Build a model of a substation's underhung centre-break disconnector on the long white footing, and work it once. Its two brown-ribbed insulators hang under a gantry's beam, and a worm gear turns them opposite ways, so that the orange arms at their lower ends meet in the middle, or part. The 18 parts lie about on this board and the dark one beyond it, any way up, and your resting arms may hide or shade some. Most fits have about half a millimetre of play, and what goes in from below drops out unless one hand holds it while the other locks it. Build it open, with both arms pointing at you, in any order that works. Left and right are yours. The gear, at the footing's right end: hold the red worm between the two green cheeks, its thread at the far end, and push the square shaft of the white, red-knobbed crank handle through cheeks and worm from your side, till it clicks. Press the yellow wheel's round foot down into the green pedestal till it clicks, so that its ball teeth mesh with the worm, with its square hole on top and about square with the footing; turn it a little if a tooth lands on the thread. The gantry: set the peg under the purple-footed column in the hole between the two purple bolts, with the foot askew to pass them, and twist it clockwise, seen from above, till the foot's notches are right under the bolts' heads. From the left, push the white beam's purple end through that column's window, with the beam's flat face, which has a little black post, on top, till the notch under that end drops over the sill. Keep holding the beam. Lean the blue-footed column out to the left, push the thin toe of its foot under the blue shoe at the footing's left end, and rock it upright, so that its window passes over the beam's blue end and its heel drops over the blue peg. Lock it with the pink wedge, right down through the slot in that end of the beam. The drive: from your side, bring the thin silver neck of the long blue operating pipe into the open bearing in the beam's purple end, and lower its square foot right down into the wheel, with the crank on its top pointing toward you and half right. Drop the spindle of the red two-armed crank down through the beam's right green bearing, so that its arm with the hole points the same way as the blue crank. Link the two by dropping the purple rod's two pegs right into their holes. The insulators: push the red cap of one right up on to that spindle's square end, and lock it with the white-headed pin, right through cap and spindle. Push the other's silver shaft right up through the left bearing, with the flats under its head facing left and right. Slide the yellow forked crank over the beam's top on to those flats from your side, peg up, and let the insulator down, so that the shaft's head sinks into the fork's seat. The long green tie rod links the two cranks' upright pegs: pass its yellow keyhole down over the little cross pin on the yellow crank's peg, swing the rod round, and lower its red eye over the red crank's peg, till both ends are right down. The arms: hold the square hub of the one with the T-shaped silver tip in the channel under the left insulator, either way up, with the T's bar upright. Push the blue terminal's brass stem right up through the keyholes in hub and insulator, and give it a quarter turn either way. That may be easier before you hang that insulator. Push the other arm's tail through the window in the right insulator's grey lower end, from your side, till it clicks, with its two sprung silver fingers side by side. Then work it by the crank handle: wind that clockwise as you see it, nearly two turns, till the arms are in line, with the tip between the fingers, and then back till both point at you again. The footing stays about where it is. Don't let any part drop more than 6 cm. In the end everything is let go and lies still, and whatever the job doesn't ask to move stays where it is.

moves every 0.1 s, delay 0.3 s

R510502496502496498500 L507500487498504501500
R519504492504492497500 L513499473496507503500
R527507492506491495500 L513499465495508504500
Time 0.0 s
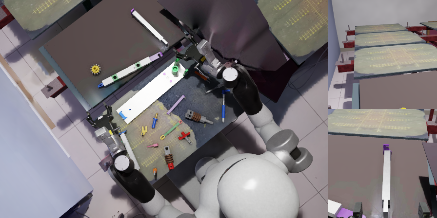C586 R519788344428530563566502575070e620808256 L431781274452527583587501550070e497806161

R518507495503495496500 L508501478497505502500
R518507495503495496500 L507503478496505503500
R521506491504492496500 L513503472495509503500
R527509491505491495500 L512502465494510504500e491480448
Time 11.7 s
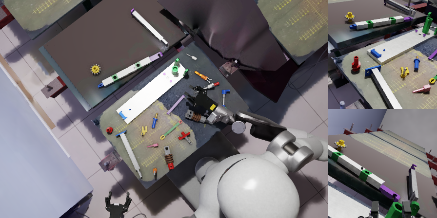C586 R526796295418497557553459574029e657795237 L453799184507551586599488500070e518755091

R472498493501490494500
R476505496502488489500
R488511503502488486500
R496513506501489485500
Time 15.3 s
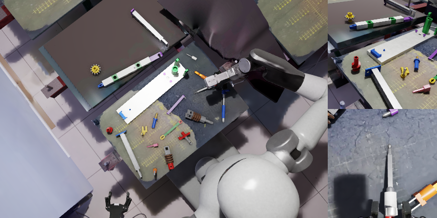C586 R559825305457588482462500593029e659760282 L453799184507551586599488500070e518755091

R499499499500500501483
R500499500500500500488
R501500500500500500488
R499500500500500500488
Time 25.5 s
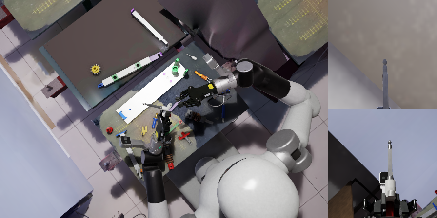C586 R516750277407502463473565571023e645782280 L504754269524432570526435428014e499805145

R509502503
R507502502
R507501502
R507501502
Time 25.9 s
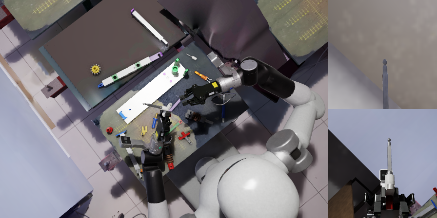C586 R519750278407502463473565571023e649780279 L504754269524432570526435428014e499805145

R507501503
R504502502
R502502501
hold
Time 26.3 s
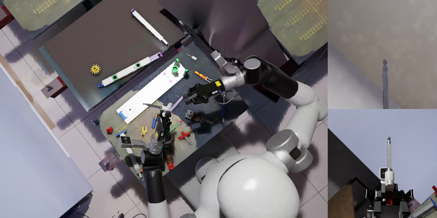C586 R522750279407502463473565571023e651779278 L504754269524432570526435428014e499805145

hold
hold
hold
hold
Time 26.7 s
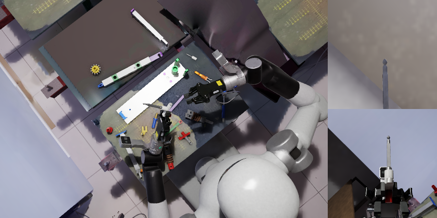C586 R523750279407503463473565571023e652779278 L504754269524432570526435428014e498805145

hold
L510496489502505503490
L519492479503510507490
L522491475503511509490
L522491475504511509490
L512494485502506505490
L510495488502506505490
L513495484502507506490
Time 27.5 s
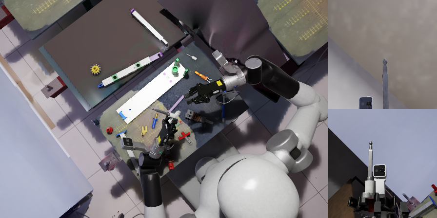C586 R523750279407503463473565571023e652779278 L513750260541432561521442421014e494802142

L513494485502507506490
L507496491501504503490
L506497493501503503490e500500500
L507497492502504503490e500500499
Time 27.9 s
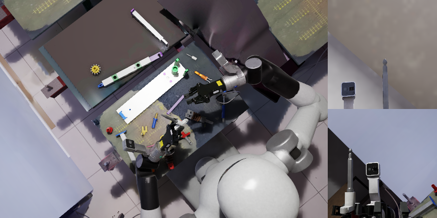C586 R523750279407503463473565571023e652779278 L518748254551434555517445418014e490800140

L505497492502503502490
L505498494501502502490
L505498494501503502490
L505498494501503502490
